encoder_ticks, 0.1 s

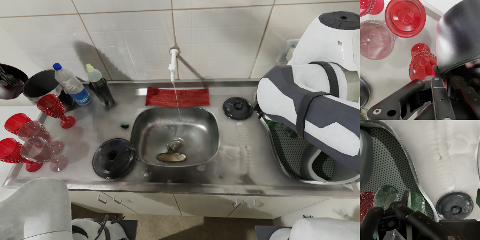R joints -7 -38 18 -159 10 127 14, 352 -249 381, 9 -2 -100, 25 97 0, 88. L joints -69 -45 89 -106 46 104 67, 473 683 428, 6 3 -100, 86 50 7, 8. Camera 2 -1 914, 55 8 -83, 4 -100 -7
1968,1618,2247,237,2162,3494,2211,88,1267,1537,3063,843,2577,3233,2807,8

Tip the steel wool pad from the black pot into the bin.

1968,1618,2247,237,2162,3494,2211,88,1186,1540,3124,914,2634,3204,2891,0
